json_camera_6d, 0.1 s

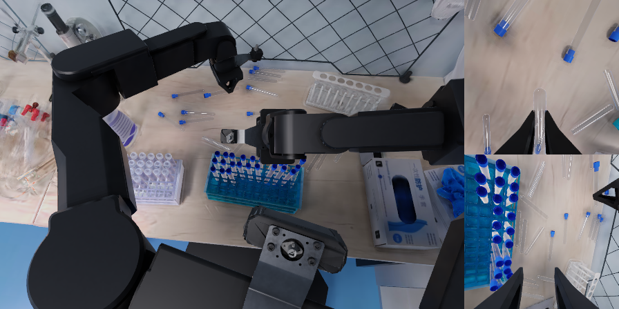R 73 -36 579, -12 -3 99, 0 -100 -3, 32. L -8 -195 786, 11 48 87, 35 80 -49, 10. Base. Camera 722, -4 -42 -91
{"right": {"position": [0.073, -0.036, 0.579], "rotation": [-0.992, 0.005, -0.125, -0.001, -1.000, -0.031], "gripper": 0.032}, "left": {"position": [-0.008, -0.195, 0.786], "rotation": [0.930, -0.361, 0.076, 0.350, 0.801, -0.486], "gripper": 0.010}, "base": [0.000, 0.000, 0.000]}

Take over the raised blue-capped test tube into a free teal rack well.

{"right": {"position": [0.072, -0.044, 0.587], "rotation": [-0.996, 0.054, -0.070, -0.048, -0.994, -0.095], "gripper": 0.032}, "left": {"position": [0.012, -0.192, 0.777], "rotation": [0.910, -0.396, 0.127, 0.405, 0.773, -0.488], "gripper": 0.000}, "base": [0.000, 0.000, 0.001]}
